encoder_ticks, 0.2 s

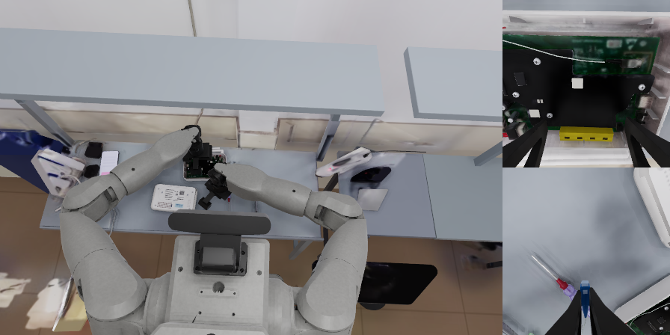R joints -48 -24 82 95 33 -15 81, 431 75 62, -6 5 -100, 57 82 1, 8. L joints 50 39 -75 -80 -43 -42 68, 593 181 37, -1 0 -100, -9 100 0, 73. Camera 13 -48 1372, 38 0 -92, 5 -100 2
1503,1775,2982,3129,2422,1877,2975,8,2620,2490,1195,1143,1556,1564,2822,73

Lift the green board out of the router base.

1503,1775,2982,3129,2421,1877,2975,0,2622,2480,1195,1165,1541,1565,2806,74
